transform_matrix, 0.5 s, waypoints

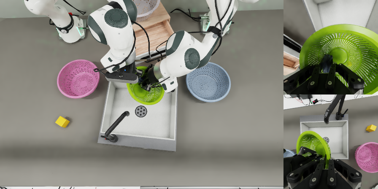R 513 -58 300, 13 1 -99, -12 -99 -2, 11. L 487 -2 239, -16 -51 -84, 97 -23 -4, 31. Camera 843 23 1026, -34 -3 -94, 1 100 -4
right matrix: 0.985 -0.120 0.125 0.513 -0.122 -0.993 0.008 -0.058 0.124 -0.023 -0.992 0.300; gripper: 0.011
left matrix: 0.177 0.972 -0.156 0.487 0.826 -0.233 -0.514 -0.002 -0.536 -0.038 -0.844 0.239; gripper: 0.031

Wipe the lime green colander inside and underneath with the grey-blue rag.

right matrix: 0.984 -0.122 0.127 0.514 -0.124 -0.992 0.008 -0.058 0.125 -0.023 -0.992 0.296; gripper: 0.000
left matrix: 0.174 0.984 0.042 0.533 0.754 -0.106 -0.648 -0.034 -0.633 0.145 -0.760 0.248; gripper: 0.000
